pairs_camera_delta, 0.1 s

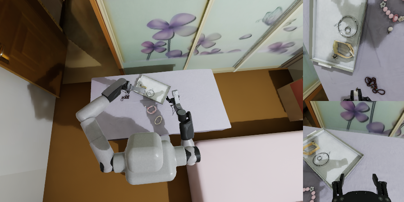R 175 -40 1229, -16 -55 82, 97 -23 4, 70. L -190 -101 1276, 2 5 100, -23 97 -5, 10. Camera 1285, -1 -32 -95

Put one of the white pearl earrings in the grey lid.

R: grip=+1 | L: position x=+21 y=-17 z=+15 rotation rx=+1.5 ry=+0.7 rz=+3.5 grip=-10
